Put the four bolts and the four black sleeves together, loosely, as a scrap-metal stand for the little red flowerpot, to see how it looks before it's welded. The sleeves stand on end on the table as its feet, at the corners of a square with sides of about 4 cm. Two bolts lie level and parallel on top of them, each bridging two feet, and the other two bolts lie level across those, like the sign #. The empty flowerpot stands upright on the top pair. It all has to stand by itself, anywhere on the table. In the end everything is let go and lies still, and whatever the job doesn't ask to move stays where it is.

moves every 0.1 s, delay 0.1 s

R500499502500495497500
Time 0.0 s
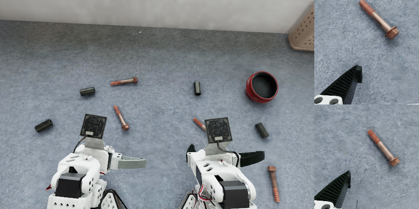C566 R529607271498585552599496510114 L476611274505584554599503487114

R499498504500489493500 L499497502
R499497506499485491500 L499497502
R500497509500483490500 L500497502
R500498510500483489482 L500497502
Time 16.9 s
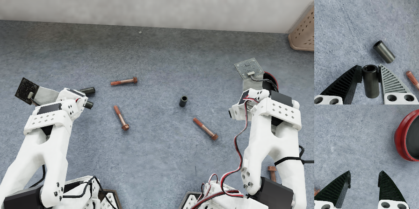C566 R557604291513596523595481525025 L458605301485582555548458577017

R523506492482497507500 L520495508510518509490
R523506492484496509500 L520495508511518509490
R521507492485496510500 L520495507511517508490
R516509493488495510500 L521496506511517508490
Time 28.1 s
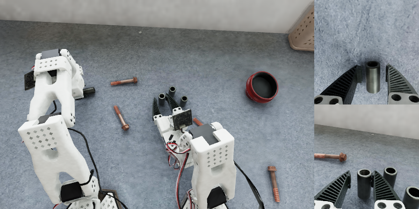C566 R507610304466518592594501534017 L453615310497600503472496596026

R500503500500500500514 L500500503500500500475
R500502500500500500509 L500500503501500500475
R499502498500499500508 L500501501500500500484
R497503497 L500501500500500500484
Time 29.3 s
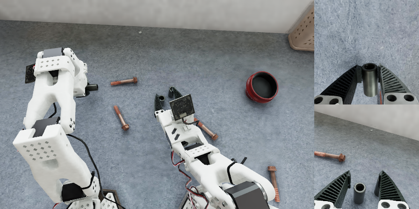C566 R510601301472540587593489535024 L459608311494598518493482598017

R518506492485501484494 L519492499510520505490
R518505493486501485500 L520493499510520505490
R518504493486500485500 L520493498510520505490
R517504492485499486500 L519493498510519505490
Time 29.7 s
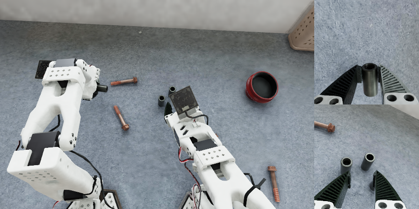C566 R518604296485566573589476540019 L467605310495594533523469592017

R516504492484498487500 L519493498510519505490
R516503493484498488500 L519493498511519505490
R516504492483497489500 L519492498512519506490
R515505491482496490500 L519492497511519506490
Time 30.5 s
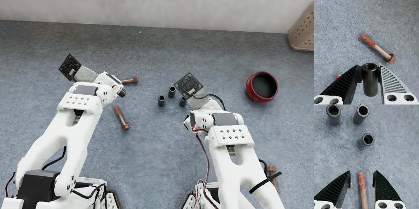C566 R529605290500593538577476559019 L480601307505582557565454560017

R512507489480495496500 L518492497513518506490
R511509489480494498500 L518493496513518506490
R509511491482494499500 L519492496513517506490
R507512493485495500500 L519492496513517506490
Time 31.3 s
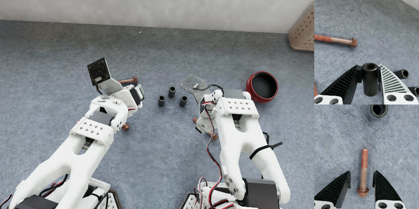C566 R534609286502600507571494571019 L494597304524561576589455508017

R501503497 L519492494515516506490
R501503497 L519492495516516506490
R501502498 L519492494516515506490
R501501499 L519492494516515506490
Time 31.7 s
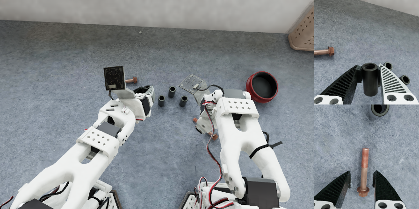C566 R534609286502600505570495571019 L501595302536548580591463481017

L519492493516514506490
L519493493516514505490
L520495493516513505490
L520497492517513505490
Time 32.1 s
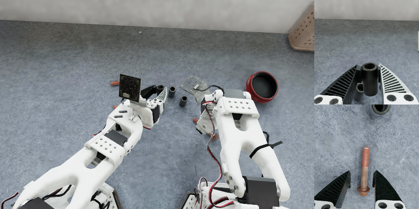C566 R534609285502600505570495571019 L508592299549532581587476458017

L518506492517512505490
L517515492517511505490
L511519493512508504490
L507517495508505502490
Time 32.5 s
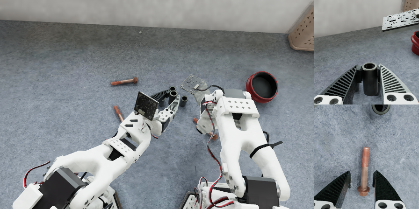C566 R534609285502600505570495571019 L514597297558518579581491443017

L505514496506503501490
L504511497505503501490
L504504499504502501490
L503503499504502501490
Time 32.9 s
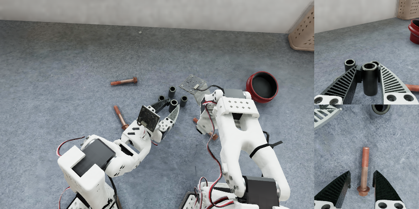C566 R534609285502600505570495571019 L514603295559517579580494441017

L503504499504502501490
L503505499504502501490
L504504499504502500490
L504504498504502500490
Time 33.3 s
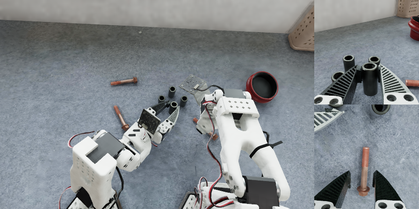C566 R534609285502600505570495571019 L515605295560516578580495440017

L503503498504502500490
L502500499503501500490
L503498500503501501490
L503497500503501501490
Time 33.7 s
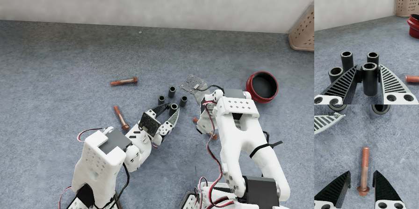C566 R534609285502600505570495571019 L515607295561514578579496439017

L502498500
L502498499
L502498499
L502499500
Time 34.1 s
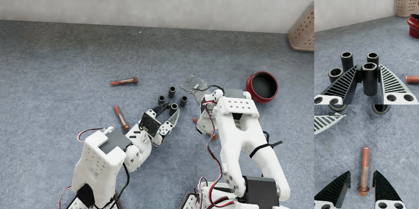C566 R534609285502600505570495571019 L515607295561514578579497439017

hold
hold
hold
hold
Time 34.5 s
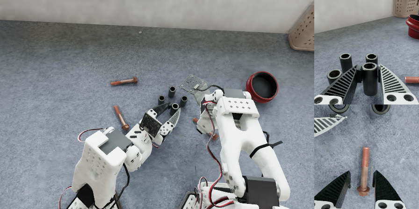C566 R534609285502600505570496571019 L516606295561513578579498438017

R500508500501501500500 L498503501501499500490
R500515500 L497506502502499500490
R500517499500502500500 L497506502
R500516498 L498505502502499500490
R501510501 L499503501
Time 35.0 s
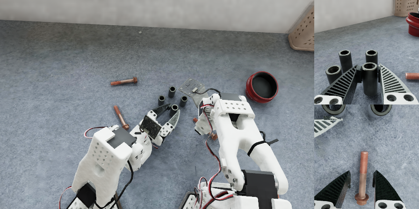C566 R534615286502600506570494571019 L515609295561512578579500438017

R502504503500502500500 L499502501
R503501504501502500481 L499501501500499500514
R502500503502502500481 L499500501500500500510
R501500502501501500490 L497500502500498500509
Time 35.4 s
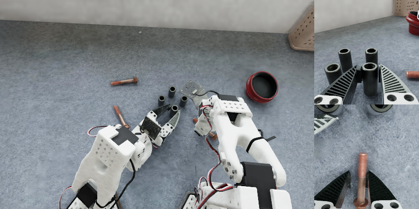C566 R535616286502600504571496570009 L516609295561511578579500438025

R501500501501501500492 L496500503
R500495500500501500492 L496496502
R500489499500501500492 L496493501498499502500
R499480502 L495485503493497499500
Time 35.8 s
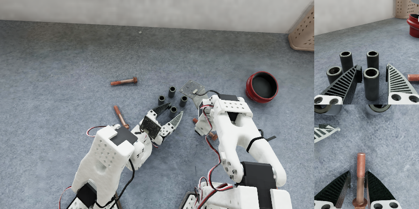C566 R535616285502600502571498570009 L516606296561509579579500439026

R499473504 L492481504488495497500
R494471513505500500492 L490484506484493494500
R489473520505499500492 L488490506482491493500
R484483527505499500492 L487496507482490493492
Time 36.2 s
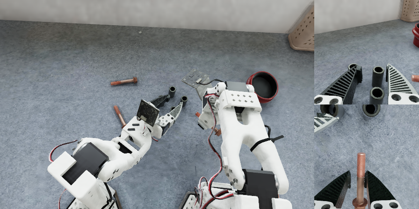C566 R534604290502600507571494570009 L513599298556522580583486446026

R479494530505498501492 L487500507482490493492
R477498528505498501492 L487502507483489492494
R477497527505498501492 L488501507484488492500
R478499523503498501492 L488501508484488492500
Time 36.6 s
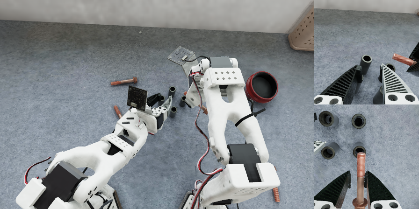C566 R526603301500599511569491572009 L508601300547538580588467464019

R480499520504499501492 L488500508485487491500
R485502513503500501492 L488501508485487491500
R489504509503500501492 L488501508485487492500
R494502504 L488501508485486492500
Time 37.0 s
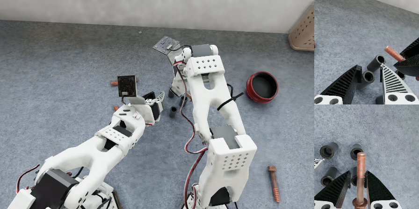C566 R520605306499599513568491573009 L504602303537553577587452492019

R496499501 L488500508486485491500
R497498501 L487500508487485491500
R497499501 L487500508487485492500
R497499501 L487501508486484492500
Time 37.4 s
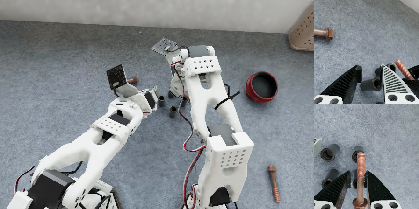C566 R520605306499599512567491573009 L500601306529562573582444515019

R498498501 L487503507486484492500
L487505506486484493500
L487505506487484493500
L487504506487483493500
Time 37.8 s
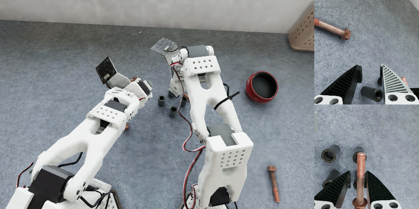C566 R520605306499599513568491573009 L496602309522571567570441540019

L486505506487483493500
L486504507488483494500
L486505506487482494500
L486504506488482493500
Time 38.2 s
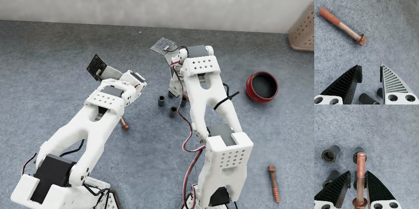C566 R519605306499599513568491573009 L491603312514580558553445564019

L486504505488482494500
L486504505488481494500
L486504505489481494500
L485504505489481495500
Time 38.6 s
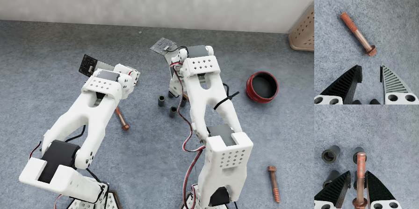C566 R519605306499599513568491573009 L487603314508588548531452582019

L485505505489481495500
L486505505489481495500
L487505504490482496500
L491503502494488497500
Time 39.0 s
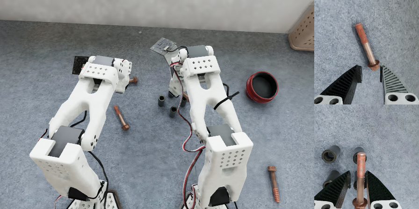C566 R519605306499599513568491573009 L482605317503593536506464593019

L492504501494490498500
L491506501493489498500
L491506501493488498500
L493504500495491498500
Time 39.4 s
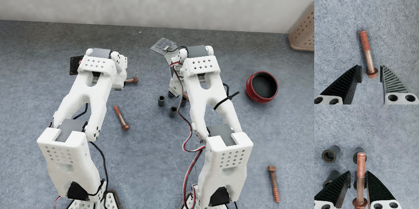C566 R519605306499599513568491573009 L480606318502596530496471595019

L494505500496492499500
L494508499494491498500
L494507499494492499500
L496504499497495499500
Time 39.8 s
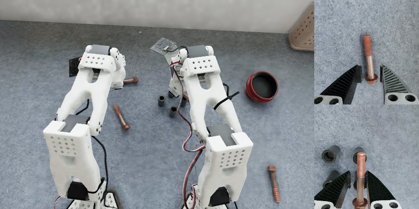C566 R519605306499599513568491573009 L478608318501597525488476596019

L497503498498496499500
L497503498499497500500
L497501499
L497502498498497500500
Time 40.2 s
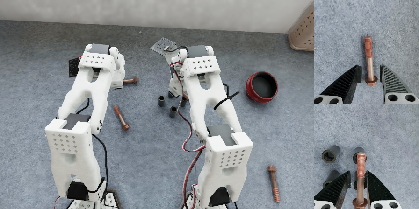C566 R519605306499599513568491573009 L478608318501597524486477596019

L498501499
hold
hold
hold
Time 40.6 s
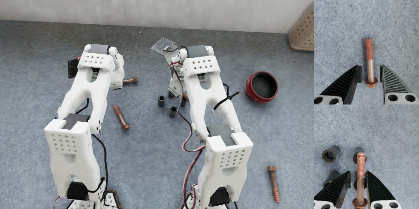C566 R519605306499599513568491573009 L478608318500597524485477596019

hold
R500503499 L500507503501499500500
R500505499500501500492 L501514507502498499500
R501506499 L501517506
R501507498 L500515505
R500505498 L500509503500499500500
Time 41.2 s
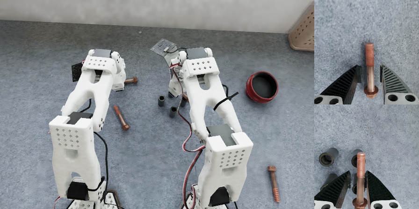C566 R519607307499599514569491572009 L478614319500597523483477596019

R500502499 L500505502499499500500
R500501499500501500514 L500503502499500500481
R500500499500501500510 L499502501499500500481
R499500497499500500508 L499501500499500500490
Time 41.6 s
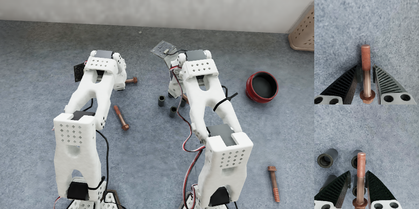C566 R519608307499599514569491572017 L478614321501597524482476595009

R498501496499499500500 L500502499499500500493
R499496495 L500495500500500500493
R501491495498499500500 L499489501500500500493
R508484496499501500500 L505481500500503500493
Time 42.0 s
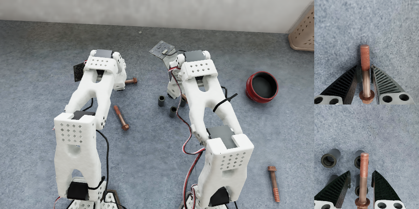C566 R519607306499599513568491572017 L478614320500598522482478596009

R514480497500503500500 L510474499501507501493
R524482494501505499500 L520478494500514502493
R532488489501507499500 L529481490500520502493
R534496483500508499500 L532484486500523502493
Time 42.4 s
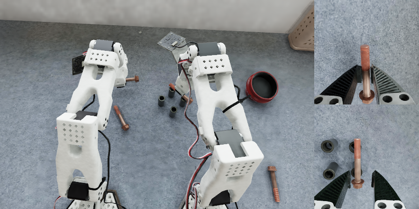C566 R526599303500599515573490567017 L483607317501598518494482598009

R533501480500507499500 L530487485500522502493
R531503478500507499500 L529491483498523503493
R530505477500508499500 L528490484499523503493
R529505475500509499500 L528490485500522502493
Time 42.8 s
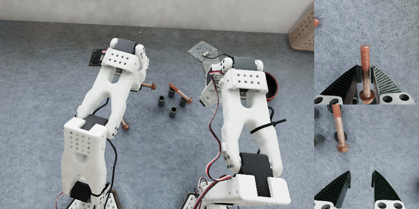C566 R538599296504599516581487558017 L494603311503599515524484596009

R528505474499509499500 L528490485500522502493
R526506473499509498500 L527490485501522501493
R525506472500510498500 L526491487503522500493
R523506470500510498500 L524496486502521501493
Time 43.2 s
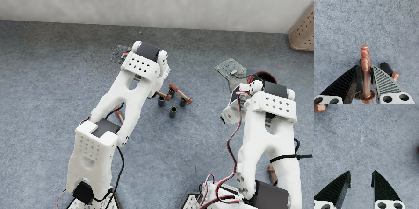C566 R549601285508598517588485545017 L505601306505599513551486585009

R523506470500511498500 L522498485501520501493
R521506469499511498500 L515505489499515502493
R520506468499511498500 L510511493497510503493
R519506468499512498500 L505508496498506502493
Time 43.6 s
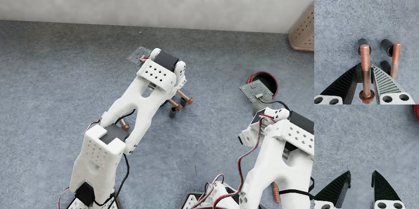C566 R558603273514598515594482530017 L510603301504599510565490575009

R518507468499513498500 L504501498500504500493
R517507468499513497500 L503496500501503499493
R515506470499512498500 L503496500502503499493
R509504480499508499500 L503498499
